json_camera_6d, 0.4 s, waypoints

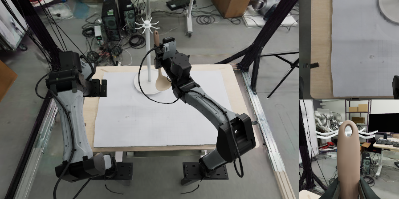R 36 -233 746, -42 -81 40, 91 -37 20, 20. L -235 -38 707, 0 4 100, 100 -3 0, 98. Camera 897, -1 -51 -86
{"right": {"position": [0.036, -0.233, 0.746], "rotation": [0.015, -0.450, -0.893, 0.909, -0.366, 0.200], "gripper": 0.020}, "left": {"position": [-0.235, -0.038, 0.707], "rotation": [-0.026, -0.999, 0.043, 1.000, -0.026, 0.000], "gripper": 0.098}}

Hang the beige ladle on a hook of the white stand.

{"right": {"position": [0.028, -0.236, 0.760], "rotation": [0.008, -0.460, -0.888, 0.909, -0.367, 0.198], "gripper": 0.000}, "left": {"position": [-0.235, -0.038, 0.707], "rotation": [-0.026, -0.999, 0.043, 1.000, -0.026, 0.000], "gripper": 0.098}}
